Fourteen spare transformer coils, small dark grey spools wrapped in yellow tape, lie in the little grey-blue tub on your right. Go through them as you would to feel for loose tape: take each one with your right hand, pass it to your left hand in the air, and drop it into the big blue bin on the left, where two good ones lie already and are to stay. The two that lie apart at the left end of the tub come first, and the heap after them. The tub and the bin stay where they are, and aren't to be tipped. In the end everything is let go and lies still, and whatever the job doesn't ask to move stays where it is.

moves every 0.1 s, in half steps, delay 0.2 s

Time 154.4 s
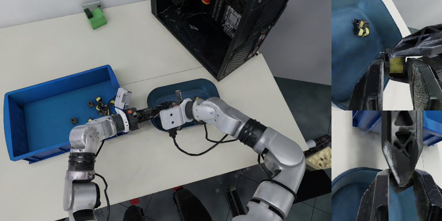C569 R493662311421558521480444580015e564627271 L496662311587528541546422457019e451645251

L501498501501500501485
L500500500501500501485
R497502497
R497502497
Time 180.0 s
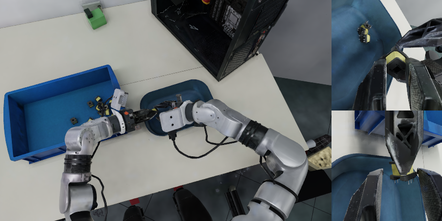C569 R494661310421558523482444581028e566626270 L492662310586531541549425456014e449644250

R556514514477584513500 L372478509498488554490
R553530516474592513507 L365498518494480573490
R557536521473594512507 L360514525492474583490
R557542521471594510500 L382548522493474587490
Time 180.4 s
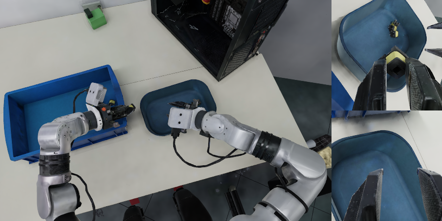C569 R504661313433556549522452585029e572624265 L474656311572551547569441458014e443635249

R557544521471594510500 L392574518493470590490
R560546524471596510500 L426592508495476572490
R563548524473596509500e468558516 L457592504496484552490
R556548519476588509500e465562513 L474572502500490530490
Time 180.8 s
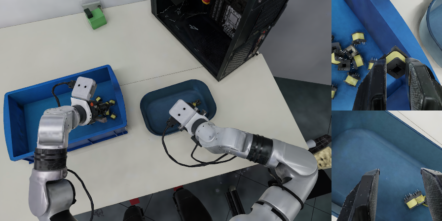C569 R512667317463561570569468565034e570628267 L456664315531579552594483470014e443629250

R546540518481580509500 L481544503502492517490
R533532513487560507500 L484520504502494509520
R524530508490544504500 L489508502501496504520
R514518503494524500500 L489502500500498503515
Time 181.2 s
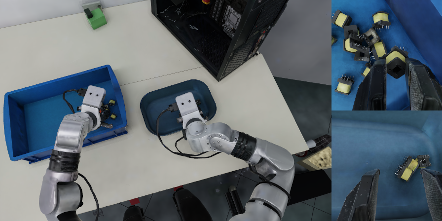C569 R519675320493569572593478531034e564637269 L453676315515584552597499474014e444635250

R507510502497510500500e492516497 L490502498
R506504500e499512496 L490504498
L489502500
R503496503 L490502498
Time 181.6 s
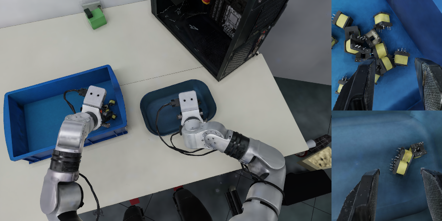C569 R522679320505573568597482513034e561641270 L453677315514584553597500474033e445636250

L493502498
L496500498
hold
hold
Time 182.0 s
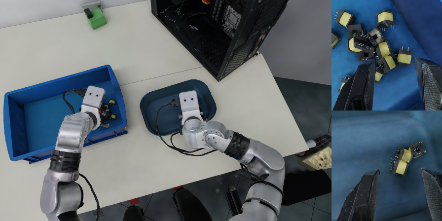C569 R522679321505573569597481513034e561642269 L452677315513584553597501475033e445636250

hold
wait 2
R503506500489506502500
R506510500477512505500
R510516502463520507500
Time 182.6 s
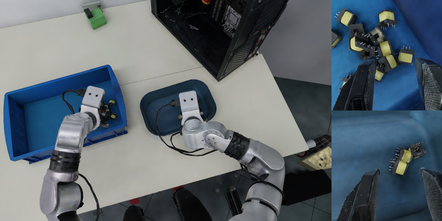C569 R522679321505573569597481513034e560642270 L452677315513584553597501475033e444636250

R511518503456524508500e446532509
R513514505461522508500
R518512502469518504500
R519518512483512502500
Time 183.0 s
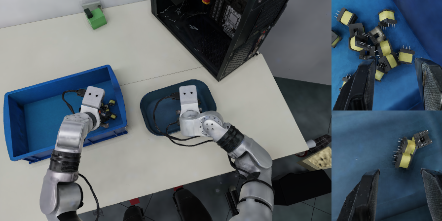C569 R523682321509585552599486506034e554644271 L452677315513584553597501475033e444636250

R505534517493504504500
R506536522
R502534520e479508500
R496522517e476508500
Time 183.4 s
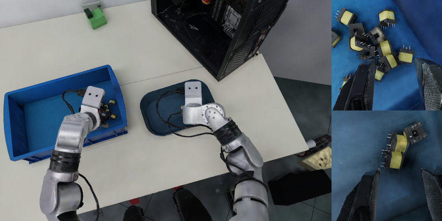C569 R526687323511590542599487500034e550645272 L452677315513584553597501475033e444636250

R498514513
R504506510
R497500506
R493496504
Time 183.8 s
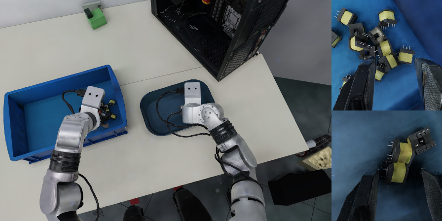C569 R526691325512590542599487500034e547647272 L452677315513584553597501475033e444636250

R493498504
R493498504
R494498503
R494498500
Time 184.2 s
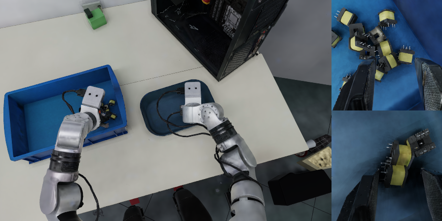C569 R526692325512590542599487500034e547646272 L452677315513584553597501475033e444636250

R496498501
R496498501500500500466
R499498501500500500466
R500500500500500500480
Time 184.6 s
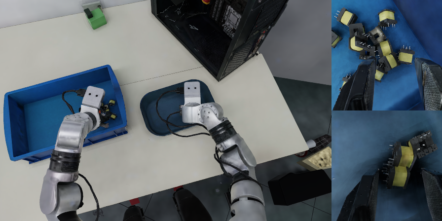C569 R526691326512590543599487501027e546646272 L452677315513584553597501475033e444636250

R500500500500500500484
R503500500500500500484
R503500500500500500484
R499486499503492500490 L501486499500500497500
R494470497506484500490 L502474496502502493500
R478454491511464500490 L512452489501504480500
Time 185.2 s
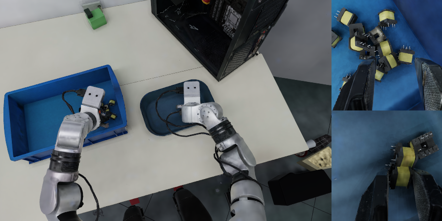C569 R525691326511590543599487501016e547646272 L452677315513584553597501476033e444635250

R468446486516450499490 L525434486501508469500
R457444480524430500490 L540438482502510460500
R446448474527416500490 L553450481502514455500
R440454471530410497490 L563462480502514452500
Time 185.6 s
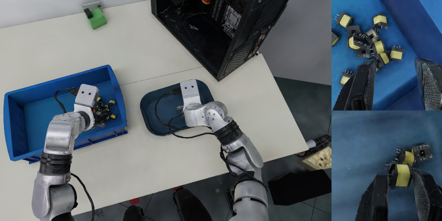C569 R522683325501585552597485522016e551645272 L453669313523582553596490474033e442633249

R443460471533412497490 L560472480501512450500
R446468471533414497490 L566478480501514450500
R443468473533414497490 L565476482502514449500
R440466473533412500490 L567476485504514448500
